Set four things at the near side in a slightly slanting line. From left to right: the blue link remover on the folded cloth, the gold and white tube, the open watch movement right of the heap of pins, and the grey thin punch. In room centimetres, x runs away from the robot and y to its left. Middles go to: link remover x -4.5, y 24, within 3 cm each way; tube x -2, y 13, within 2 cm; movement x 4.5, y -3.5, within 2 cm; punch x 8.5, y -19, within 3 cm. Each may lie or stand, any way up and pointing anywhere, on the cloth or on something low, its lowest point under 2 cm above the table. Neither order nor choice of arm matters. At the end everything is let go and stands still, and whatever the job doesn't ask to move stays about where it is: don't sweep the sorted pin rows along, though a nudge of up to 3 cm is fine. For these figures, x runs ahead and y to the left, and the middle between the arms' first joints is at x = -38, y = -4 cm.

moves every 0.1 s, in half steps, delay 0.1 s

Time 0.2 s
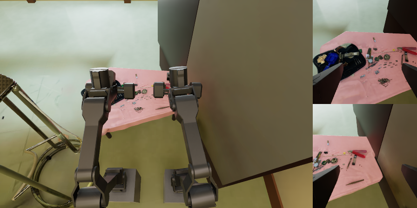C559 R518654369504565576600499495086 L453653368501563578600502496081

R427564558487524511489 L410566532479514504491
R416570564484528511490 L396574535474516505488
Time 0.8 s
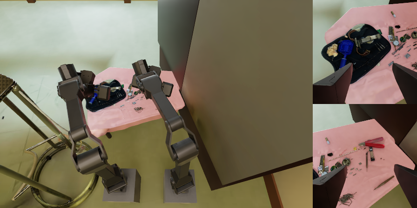C559 R494675387516578560594506467059 L424674378509580559598503480052

R415574565481530512500 L396576535474518505493
R434582558482528510487 L416584533475516506487
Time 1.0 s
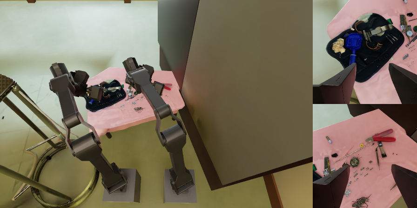C559 R483685395520584551589507454046 L411684382512587548596502472039

R454588549485524509500 L436590531476514504493
R480574532490516505495 L467578524485510502500
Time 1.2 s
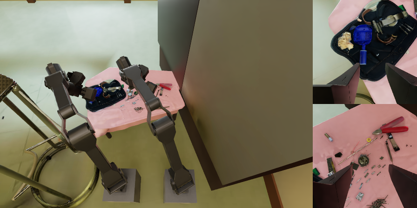C559 R479694400522587544584506446038 L404693385513591540594501466029

R496558521492512505507 L489562514489508503500
R501528510498506503500 L500532507495504501500
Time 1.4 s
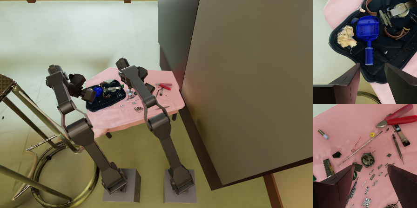C559 R478701402523588541582505443044 L403699386514592536593500464032

R500506504 L501510503
hold
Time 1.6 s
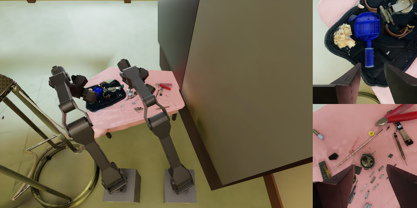C559 R478703402523589540581506442044 L403701387514593535593500463032

hold
hold
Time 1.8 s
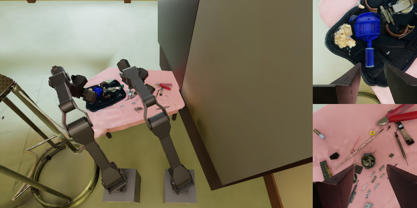C559 R478702402523589540581506442044 L403701387514593535593500463032

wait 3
R503516507 L502516508
R507534516500502500500 L506534518
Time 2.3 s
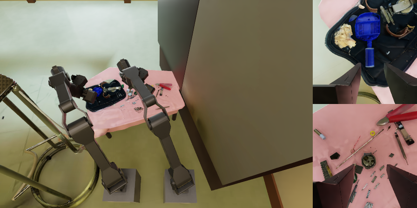C559 R478702403522589541581506442044 L403701387514593535593500463032

R507548519 L506552520
R507556519500504500500 L506558520
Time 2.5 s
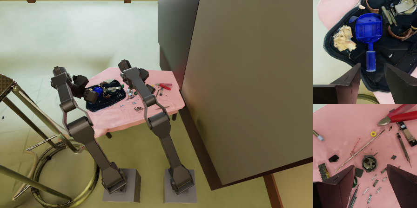C559 R479707405523589540580506441044 L404706390514592535593500463032

R507550516 L503552514
R504542512 L504546509
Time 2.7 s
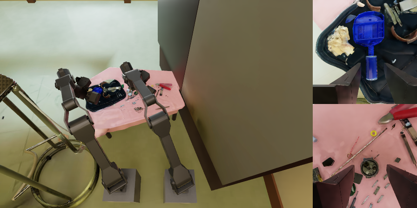C559 R480711406523588540580506440044 L404711391514592535593500463032

R505528508 L501530505
R502520504 L501522503
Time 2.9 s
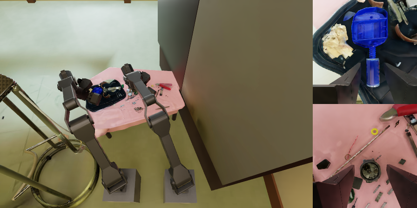C559 R480715407523588540579507440044 L404714392514593535593500463032

R502512501500500500476 L502512501498500499477
R500506500500500500476 L500506500498498499476
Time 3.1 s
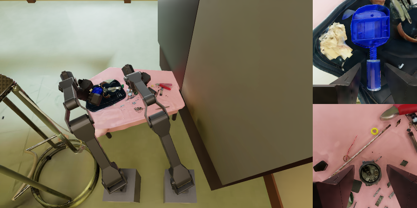C559 R481717407523588541579507439033 L405716392514593535593500463019

R500504500500500500488 L500500500500500500490
R500500500500500500492 L498500499500500500494
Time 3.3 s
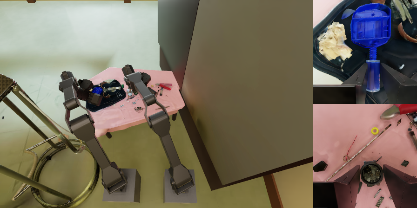C559 R480717407523588541579507440029 L405716392514593535593499463014

R499484495498500499492 L499484495500500500494
R495468490497500501492 L498468492500500500495
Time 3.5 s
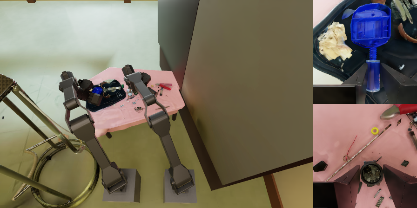C559 R481716407523588541579507440029 L405716392514593535593499463014

R492452486 L497450489
R492444486 L495442485
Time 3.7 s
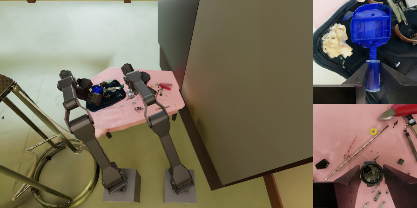C559 R480712406523589540580506440029 L404711391514593535593500463014

R496464491 L498464492
R498488496 L499488497
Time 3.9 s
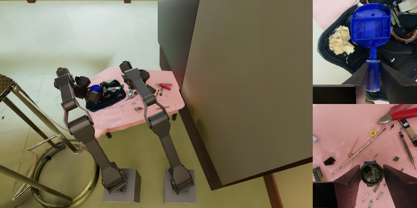C559 R479706405523589540580506440029 L404706390514593535593500463014

hold
hold
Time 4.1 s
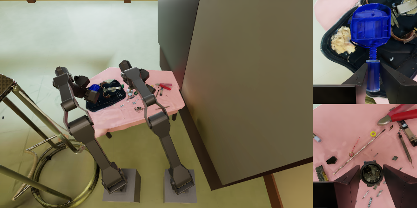C559 R479707405523589540580506440029 L404706390514593535593500463014

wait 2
R508500484 L507502476500502500490
R515502467 L515506453499504502490
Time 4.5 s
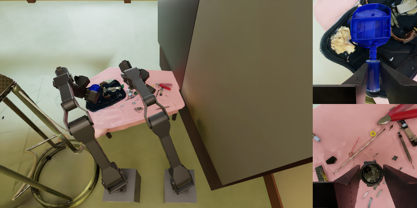C559 R479707404523589540580506440029 L404706389514593535593499463014

R522504448 L525504429500508500490
R523504439 L532506414500510500490
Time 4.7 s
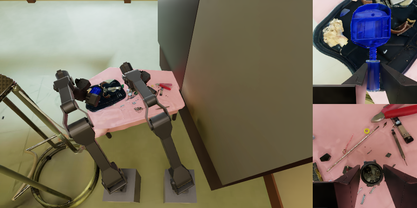C559 R481707400523589540580506440029 L406707384515593534592500461014

R527506430 L538506396500512500490
R530508427 L541508387500514500490
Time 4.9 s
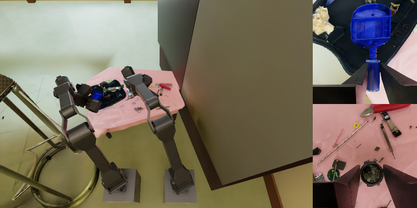C559 R484707392523589540580506440029 L411707372516593534590500457014

R528524442 L539516397500512500490
R524538461 L536526410499510502490
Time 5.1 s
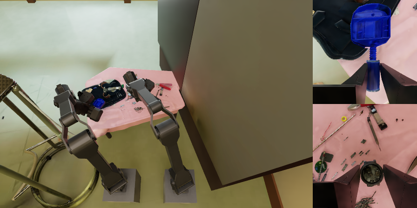C559 R487708387523589540580506440029 L414708363518593533589500454014

R515542483 L527540448
R510538499 L515550479
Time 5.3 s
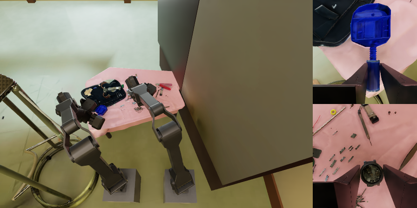C559 R489712383523589540579507439029 L417710355518593533587500451014

R504528505 L507542500
R502520504 L503530502
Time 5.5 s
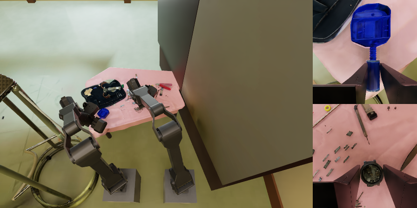C559 R490716384523589540579507439029 L419716354518593533587500451014

R501508503500498500516 L501512503500500500520
R500502500500498500516 L502502501500500500521
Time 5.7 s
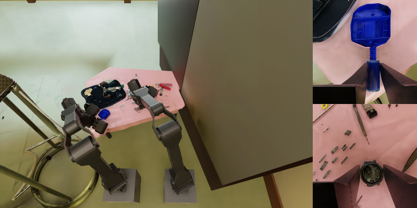C559 R490717384523589540579507439030 L419717354518593533587500451015

R501502498500500500512 L501502498498500499518
hold
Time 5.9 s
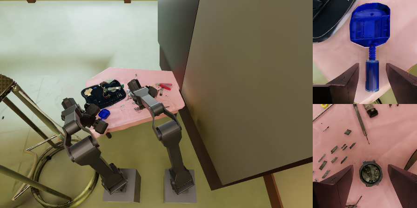C559 R490717384523589540580507440045 L419718354518593533587500451036

hold
hold
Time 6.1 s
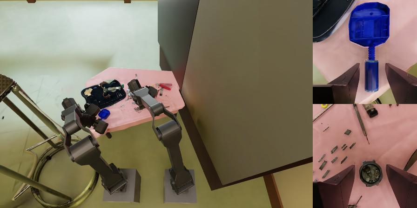C559 R490717384523589540580507440043 L419718354519593532587500451035

hold
R498480496 L498470499
R495458492 L497442493500498500500
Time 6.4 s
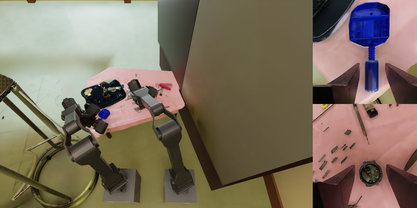C559 R490716384523589540580507440043 L419717354519593533587500451035

R505438508500488496488 L519424526507490500500
R516430528501476491488 L543426557511480497500
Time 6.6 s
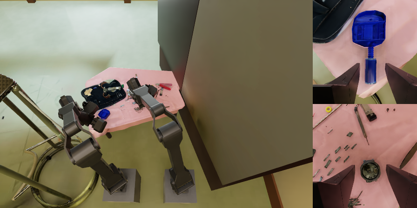C559 R490712383523589541580507440039 L419710354518593533588500452035

R527444547500470488485 L557448584512476496500
R531464557500470488495 L560472590512478496500
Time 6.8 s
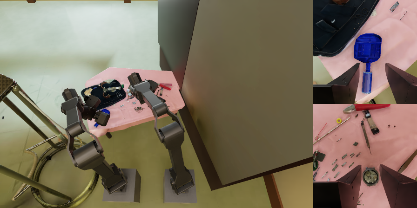C559 R492705387522588543586504448026 L424704361516591538591501459035

R526490549501478491493 L547488573508484498500
R519504538499484495508 L535492554505488499500
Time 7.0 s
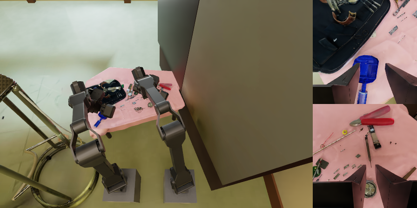C559 R495702393520587545590501457018 L430702370514589542594501465035

R509508520499492497500 L515498526503494499500
R503502507 L505500508
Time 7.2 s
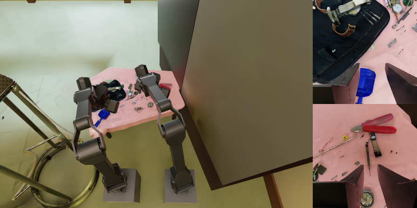C559 R497703396519587545592500461019 L433701375513589545595502469035

hold
hold
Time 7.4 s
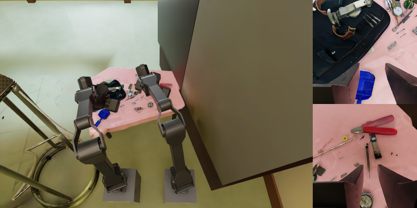C559 R497703396519587546592500462019 L433701375513589545595502469035

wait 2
R501518505500496500500 L506500506
R504536512500492500500 L507500511500498500500
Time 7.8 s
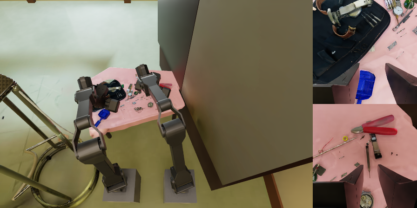C559 R497703396519587546592500462019 L433701375513589545595502469035

R505552515500488500500 L508500517
R505556515498488499500 L510500518503496499500
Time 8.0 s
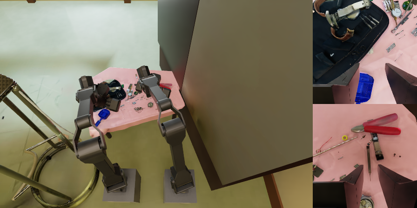C559 R497707398517587547594500465019 L434701376513589545595502469035

R503548514498492499500 L511498516503496499500
R503540511 L509498515
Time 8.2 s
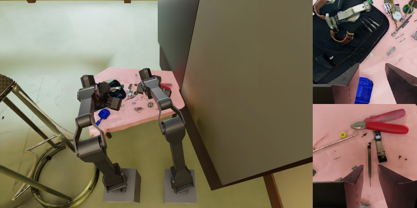C559 R498713399516587547595500469019 L435701378512588545595502470035

R503528507 L512500519503494499500
R501520505 L513500524503492499500
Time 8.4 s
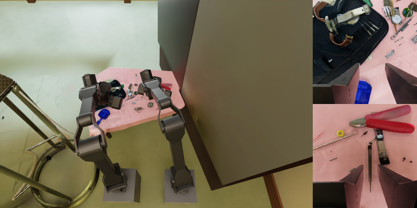C559 R498716400516587547595500469019 L436701380512588546596502472035

R501510503500500500481 L517500529503492499500
R502504501500500500481 L519498530503494499500
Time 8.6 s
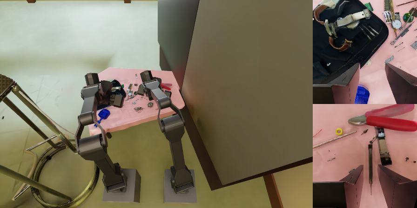C559 R498718400515587547595500469013 L437701382511588547597502475035

R500502500500500500493 L518498528504494500500
L515500526503494499500
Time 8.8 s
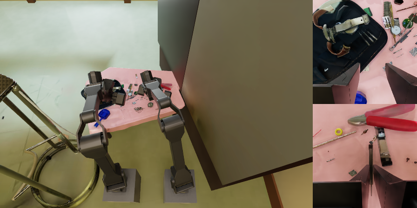C559 R498718400515587547595500469004 L440701386510587548597502477035

R499484495 L516500528503492499500
R497468489 L520500533504492498500
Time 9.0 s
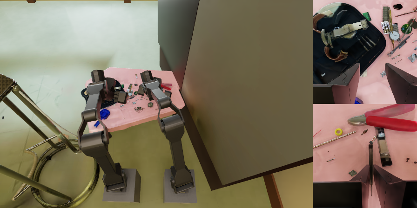C559 R498718400516587547595500469004 L441702388509587549598502478035

R515450479500514500497 L521498534505490499495
R534444471500526500497 L523498535505492499495
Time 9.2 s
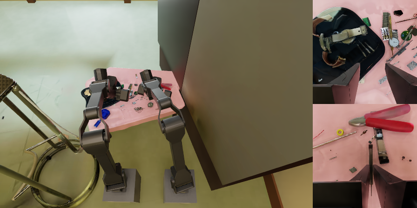C559 R498714399516587546595499468004 L443702391508586550598502481032

R566466468499540502497 L536498557507484500492
R588488467499546502497 L550498580511478497493
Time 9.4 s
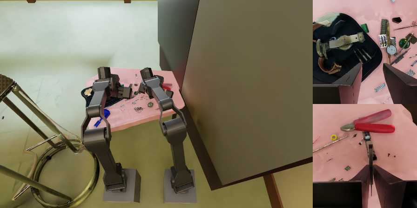C559 R502709396521587545591499458004 L446702395507585552599502484026

R585502472499540502497 L565496601514474497500
R566502477500530500497 L570498611514472497500
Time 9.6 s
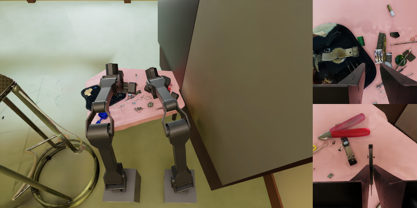C559 R514708392529587539581500441004 L453702407502582557600501495023

R533500488500514500497 L568498607514472497500
R510500495 L566496599512474496500
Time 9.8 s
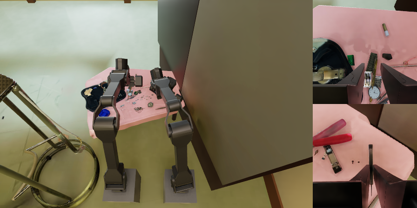C559 R517708391531587538578499437004 L459702415498580559600501502022

R500500500 L548498574508482498500
L535498554505488499500
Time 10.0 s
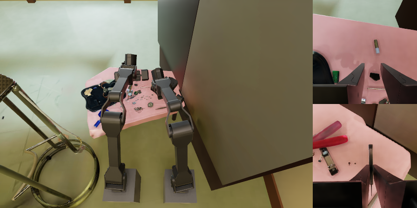C559 R518708391531587538577500436004 L467703426493578562599500512022

L514500527503494499500
L504498509
